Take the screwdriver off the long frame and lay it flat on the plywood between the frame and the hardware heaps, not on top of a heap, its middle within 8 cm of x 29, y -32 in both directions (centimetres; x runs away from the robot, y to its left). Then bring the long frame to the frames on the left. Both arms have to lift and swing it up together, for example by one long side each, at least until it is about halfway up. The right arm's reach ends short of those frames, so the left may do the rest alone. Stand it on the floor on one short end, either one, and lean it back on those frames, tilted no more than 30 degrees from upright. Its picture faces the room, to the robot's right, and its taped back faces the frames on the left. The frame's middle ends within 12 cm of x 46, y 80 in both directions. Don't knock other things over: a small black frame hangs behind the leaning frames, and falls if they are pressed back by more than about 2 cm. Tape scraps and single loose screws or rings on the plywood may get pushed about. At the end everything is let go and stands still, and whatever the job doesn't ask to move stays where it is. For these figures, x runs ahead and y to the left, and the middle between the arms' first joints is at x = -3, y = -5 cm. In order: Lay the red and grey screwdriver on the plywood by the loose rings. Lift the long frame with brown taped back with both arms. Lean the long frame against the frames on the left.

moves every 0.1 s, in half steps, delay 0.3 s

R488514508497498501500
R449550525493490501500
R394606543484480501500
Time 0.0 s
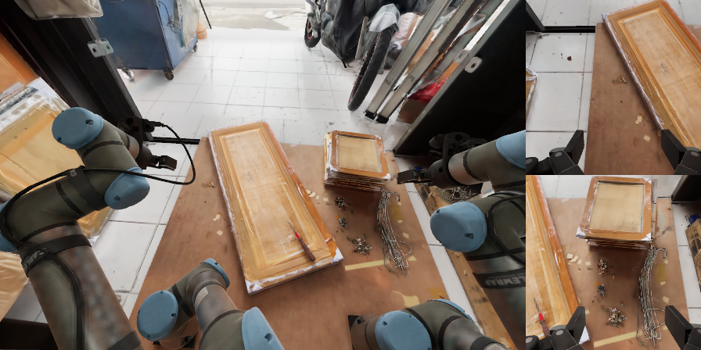C551 R612634350502588547600502493087 L415632362503587549600500494087

R341658548475468502500
R306698529467462500500
R289722494464458497500
R364646483478474496500
R373648456477474494500
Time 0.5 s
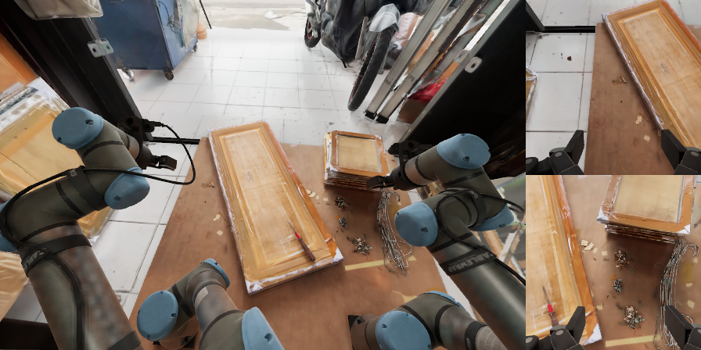C551 R596650356496592539600502504087 L415632362503587549600500494087

R373664428476470491500
R346710389467460485500
R392672386474468486500
R431630402480476486500
R465582433488484492500
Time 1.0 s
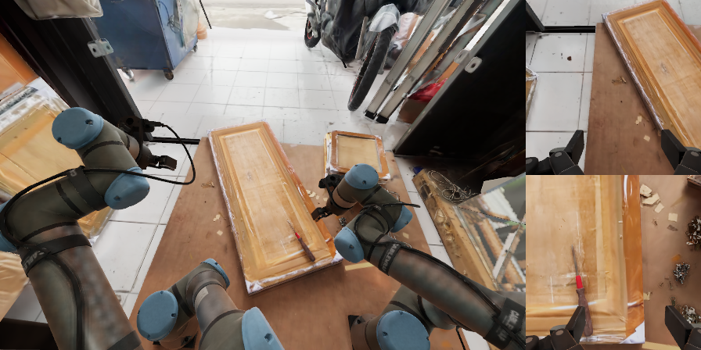C551 R555697347494599512594502533087 L415632362503587549600500494087

R488536470495492496500
R497508492
hold
hold
hold
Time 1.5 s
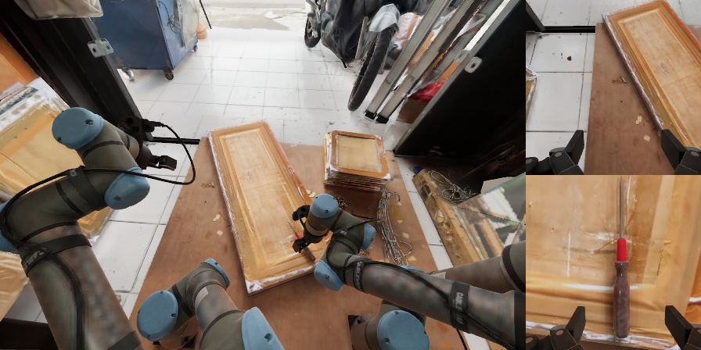C551 R543719331500600500588500547087 L415632362503587549600500494087

R497506501500500500474
R499512502500502500474
R499516502500502500475
R500516500500502500490
R500514500
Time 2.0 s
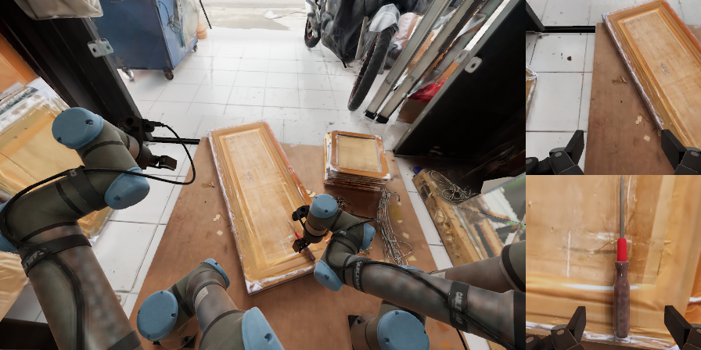C551 R543720331500600500588500547079 L415632362503587549600500494087

R501512498
R501510498
R501510498
R500510500
R500510500
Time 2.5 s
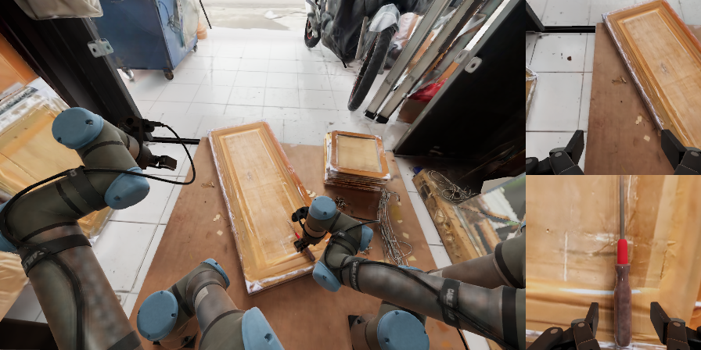C551 R543723331500600500589500546061 L415632362503587549600500494087

R500508500
R502508501
R502506501
R503508499
R501506498
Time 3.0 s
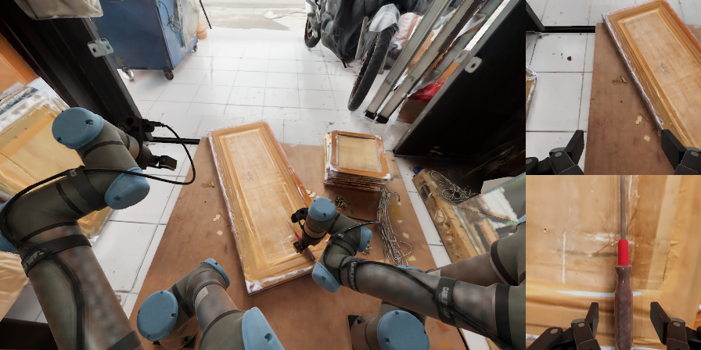C551 R543724331500600500589500546061 L415632362503587549600500494087

R501508498500502500500
R500506500
R500508500
R500506500
R500508500
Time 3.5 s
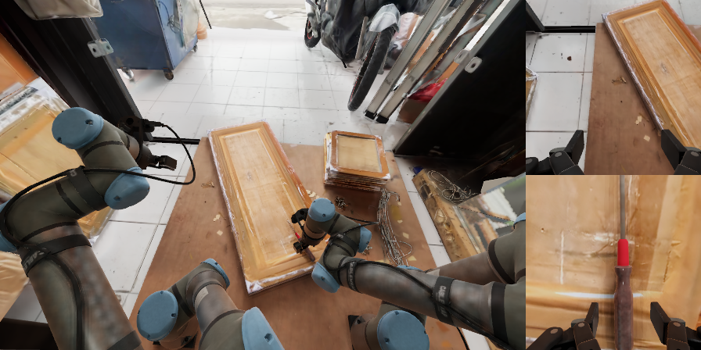C551 R543725331500600500589500546061 L415632362503587549600500494087

R501506498
R503506499
hold
hold
hold
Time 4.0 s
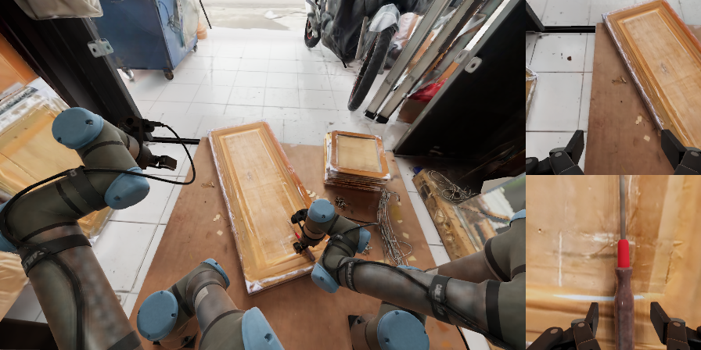C551 R543727331500600500589500545061 L415632362503587549600500494087

R500500500500500500460
R500500500500500500460
R500500500500500500460
R500500500500500500460
R500500500500500500470
R500500500500500500478
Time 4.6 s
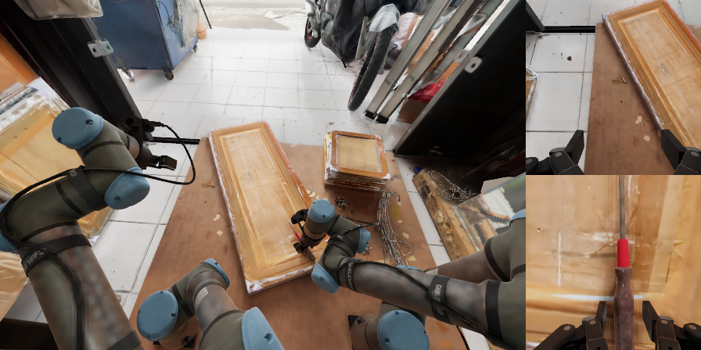C551 R543727331500600500589500545037 L415632362503587549600500494087

R500500500500500500478
R500500500500500500478
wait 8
R503466499
R506430501
R526398501
R546394501
